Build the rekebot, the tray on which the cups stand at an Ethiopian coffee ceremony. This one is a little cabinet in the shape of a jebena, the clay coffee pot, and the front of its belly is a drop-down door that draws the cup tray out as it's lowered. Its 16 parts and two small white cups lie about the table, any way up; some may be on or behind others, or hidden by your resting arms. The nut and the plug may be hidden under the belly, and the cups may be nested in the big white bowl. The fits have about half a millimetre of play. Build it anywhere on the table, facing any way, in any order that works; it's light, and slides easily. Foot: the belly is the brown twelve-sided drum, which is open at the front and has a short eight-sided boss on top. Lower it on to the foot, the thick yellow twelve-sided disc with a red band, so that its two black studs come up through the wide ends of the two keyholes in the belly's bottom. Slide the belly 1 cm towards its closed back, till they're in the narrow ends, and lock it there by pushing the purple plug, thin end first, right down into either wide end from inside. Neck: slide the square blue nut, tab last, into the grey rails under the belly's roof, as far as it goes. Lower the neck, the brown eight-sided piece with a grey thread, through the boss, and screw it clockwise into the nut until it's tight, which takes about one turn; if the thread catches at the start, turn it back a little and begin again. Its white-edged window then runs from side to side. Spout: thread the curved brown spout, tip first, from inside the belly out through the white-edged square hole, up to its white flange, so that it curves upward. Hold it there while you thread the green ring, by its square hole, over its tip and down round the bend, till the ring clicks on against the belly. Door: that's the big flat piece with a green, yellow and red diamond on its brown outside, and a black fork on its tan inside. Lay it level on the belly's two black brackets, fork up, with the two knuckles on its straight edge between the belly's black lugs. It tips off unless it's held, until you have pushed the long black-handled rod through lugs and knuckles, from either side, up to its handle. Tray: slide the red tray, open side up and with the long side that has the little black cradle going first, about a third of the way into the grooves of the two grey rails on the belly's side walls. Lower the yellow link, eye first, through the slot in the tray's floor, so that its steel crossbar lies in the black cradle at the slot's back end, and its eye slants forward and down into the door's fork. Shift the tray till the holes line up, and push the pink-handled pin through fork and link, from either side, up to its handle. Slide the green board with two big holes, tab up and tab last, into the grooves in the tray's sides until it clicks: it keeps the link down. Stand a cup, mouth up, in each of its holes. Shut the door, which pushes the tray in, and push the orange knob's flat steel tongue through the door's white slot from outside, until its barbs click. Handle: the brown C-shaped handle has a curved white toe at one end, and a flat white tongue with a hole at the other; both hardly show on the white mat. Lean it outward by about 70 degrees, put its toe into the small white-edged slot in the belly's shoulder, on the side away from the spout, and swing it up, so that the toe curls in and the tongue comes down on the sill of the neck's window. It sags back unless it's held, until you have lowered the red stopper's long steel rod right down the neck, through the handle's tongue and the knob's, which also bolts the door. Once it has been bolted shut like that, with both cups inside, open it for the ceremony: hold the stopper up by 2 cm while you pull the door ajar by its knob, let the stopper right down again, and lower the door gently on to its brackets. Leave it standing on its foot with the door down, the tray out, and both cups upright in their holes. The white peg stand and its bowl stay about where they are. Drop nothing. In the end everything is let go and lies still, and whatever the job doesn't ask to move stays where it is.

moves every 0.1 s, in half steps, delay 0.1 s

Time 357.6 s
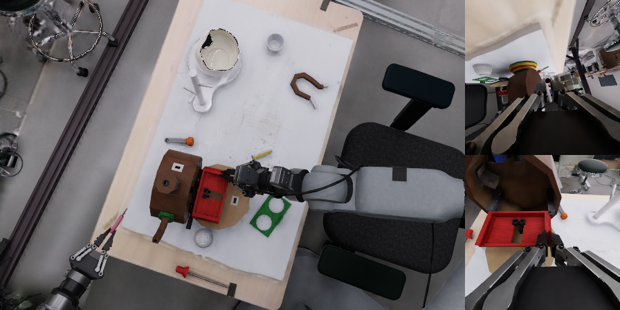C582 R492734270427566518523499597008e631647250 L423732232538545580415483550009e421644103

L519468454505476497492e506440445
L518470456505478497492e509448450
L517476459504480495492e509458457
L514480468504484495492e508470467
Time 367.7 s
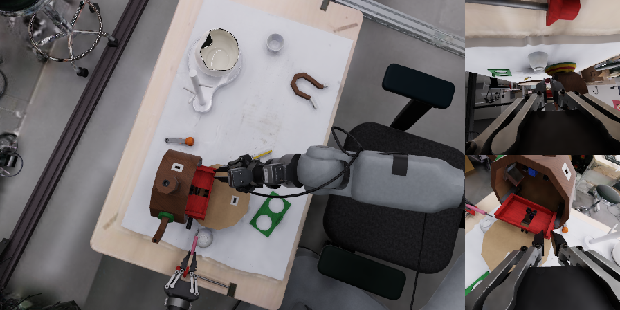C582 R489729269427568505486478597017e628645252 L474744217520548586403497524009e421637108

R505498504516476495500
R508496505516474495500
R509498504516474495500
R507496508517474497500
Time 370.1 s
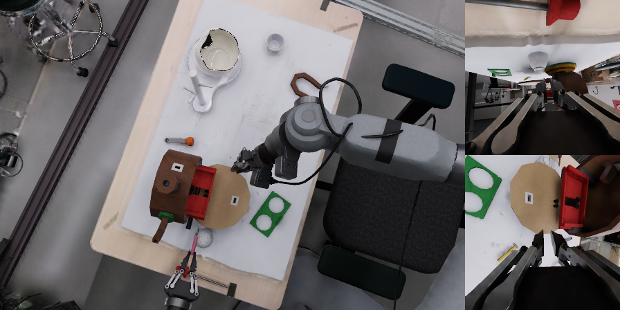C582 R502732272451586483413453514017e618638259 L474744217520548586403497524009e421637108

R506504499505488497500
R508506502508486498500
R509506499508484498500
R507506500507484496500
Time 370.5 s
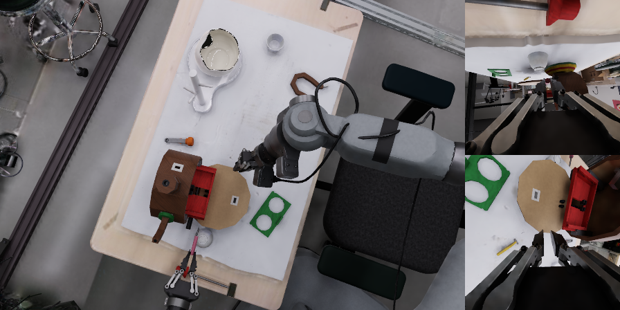C582 R503733273455588483411455503017e617637259 L474744217520548586403497524009e421637108

R504504500503488498500
hold
hold
hold
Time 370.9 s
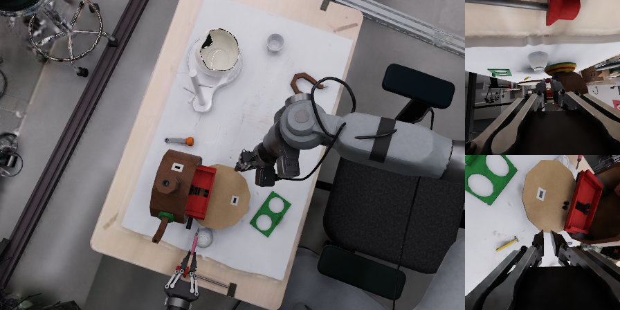C582 R504734273457589482410456496017e616636260 L474744217520548586403497524009e421637108

hold
R508504502508486498500
R516508504515472493500
R515508502515466493500
R514506503514466492500
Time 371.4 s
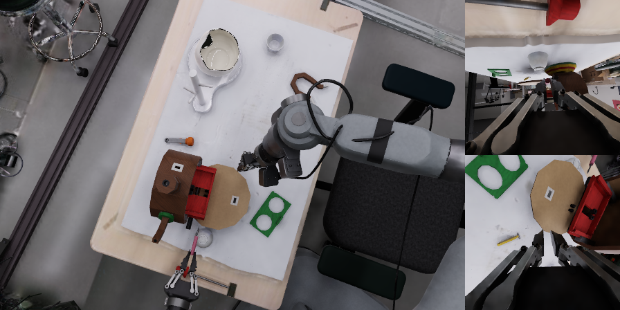C582 R507735273462591483411459481017e614635261 L474744217520548586403497524009e421637108

R515506505514466492500
R515508505514466492500
R514508508512466493500
R511506507512464493500
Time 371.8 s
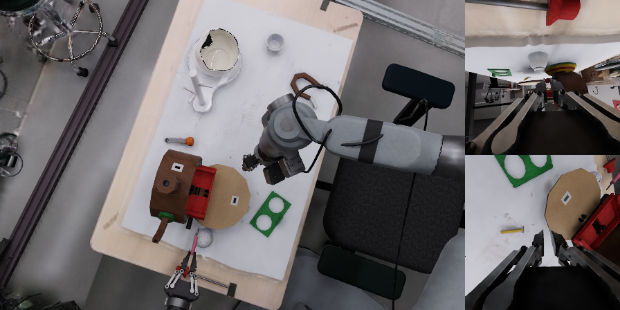C582 R510737274472595484417468454017e608630262 L474744217520548586403497524009e421637108

R512506509511466491500
R524506516513466487500
R531510523513466487500
R522512513509466488500e404426484
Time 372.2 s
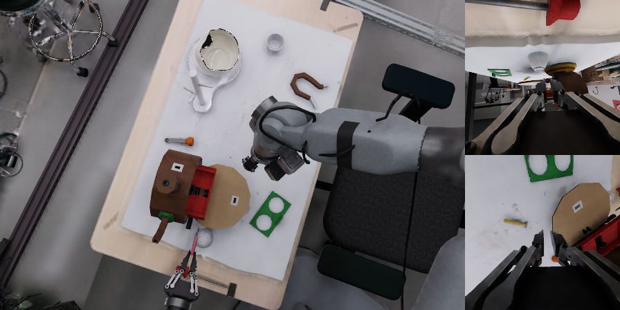C582 R511738275481597485431476432017e592611262 L474744217520548586403497524009e421637108

R518512515509466488500e406444484
R514514515509466488500
R514518512509466488500
R507516508507464489500e434486491
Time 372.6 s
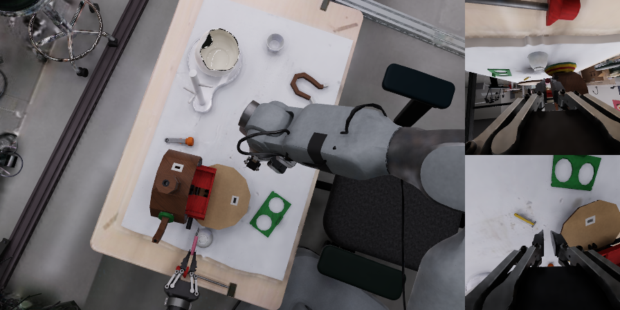C582 R515741278494599488450487415017e575601260 L474744217520548586403497524009e421637108

R504514507504464488500e423482486
R506516510506466487500
R505512509503482493500
R501510502501482495500e442486482
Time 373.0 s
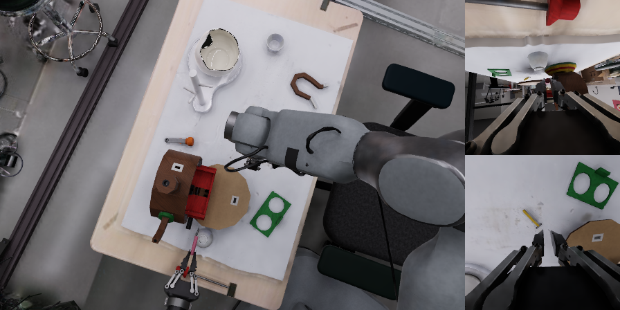C582 R517744280504600492471493405017e563599258 L474744217520548586403497524009e421637108

R501512506505474492500e422482472
R507510508504476491500
R509512506502480492500
R504510507503478493500e442496477
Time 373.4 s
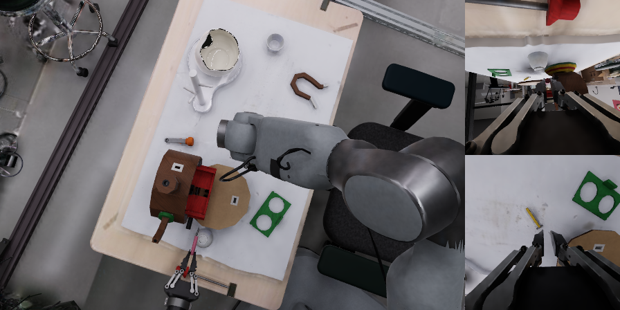C582 R517746281511599495486496401017e552597255 L474744217520548586403497524009e421637108

R501510502503478493500e436492471
R506506506503486493500
R507508503501488495500
R501508506501484495500
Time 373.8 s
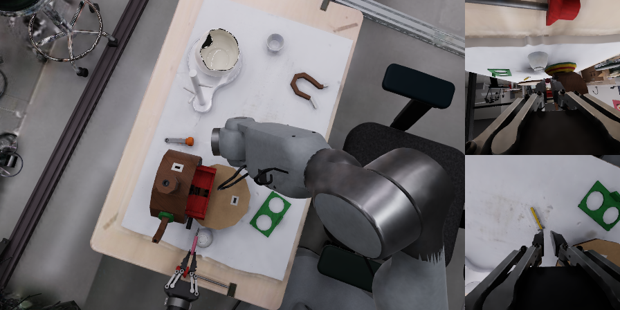C582 R518748281515599498499498400017e543596251 L474744217520548586403497524009e421637108

R499508503501482495500e466504486
R499506503501482495500e467502485
R503506505502482492500
R503508505502480492500
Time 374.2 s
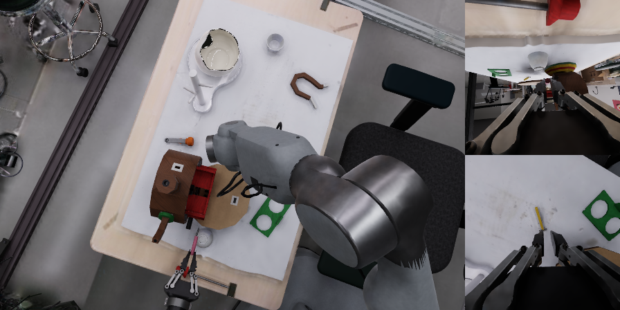C582 R518749282520598502512499401017e538597249 L474744217520548586403497524009e421637108

R500508504503478493500
R499506503501484495500
R500508500501484495500e495508503
R499508505501480495500e496510505
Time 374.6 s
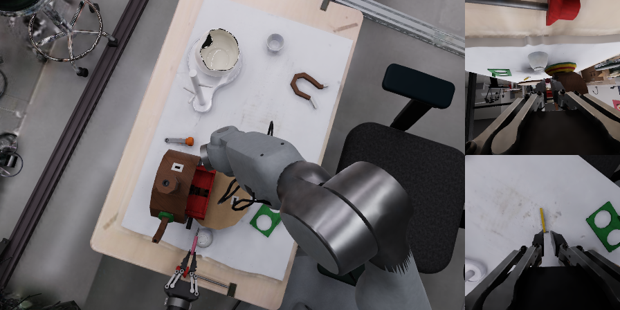C582 R519750284524597507526500403017e534598248 L474744217520548586403497524009e421637108

R498510501500478493500
R499506498500484496500
R496502498
Re507502508
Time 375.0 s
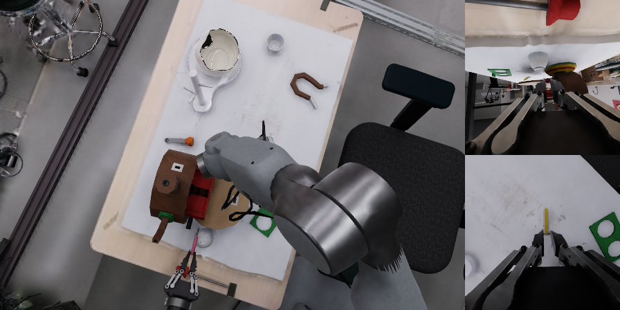C582 R519751284527596511537500407017e532600247 L474744217520548586403497524009e421637108

Re507502508
R498500497
R498500497
hold
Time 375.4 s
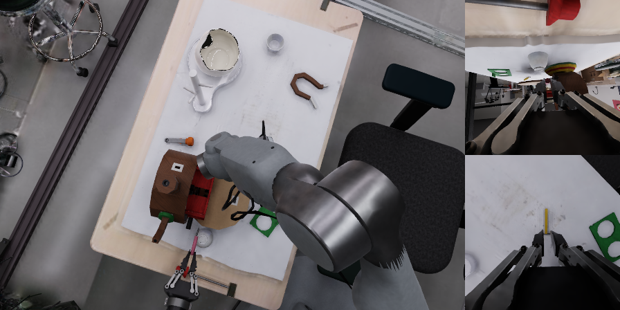C582 R519752284527596511538500407017e533600248 L474744217520548586403497524009e421637108

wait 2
R502506499
R503512501
R504516502
R502516503
R502514503
R501512502
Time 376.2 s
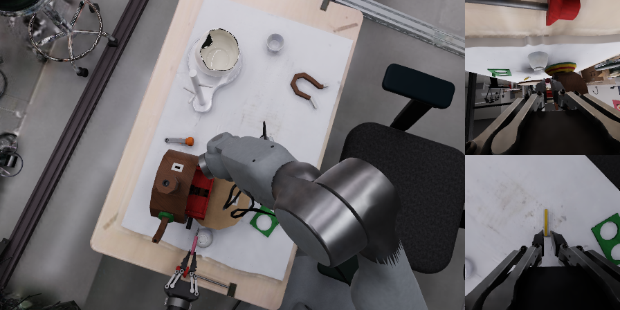C582 R520754285527596510538499407017e532602249 L474744217520548586403497524009e421637108

R501510502
R499508503
R499508503
R499510503e506510510
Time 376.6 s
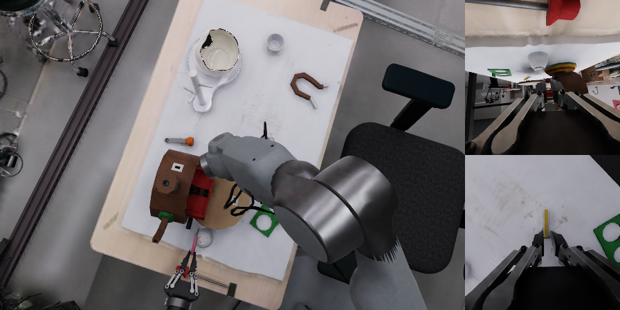C582 R520756285527596510538499407017e532603250 L474744217520548586403497524009e421637108

R500510500e506510510
R501510502
R501510502
R501510502
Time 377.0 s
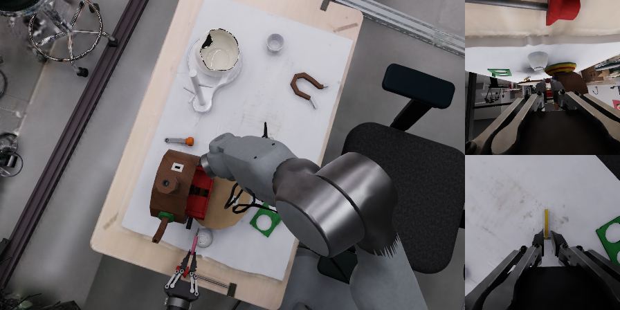C582 R520758285527596510538499407017e533605251 L474744217520548586403497524009e421637108

R501510502
R501510502
R501508502
R498506501500502500482
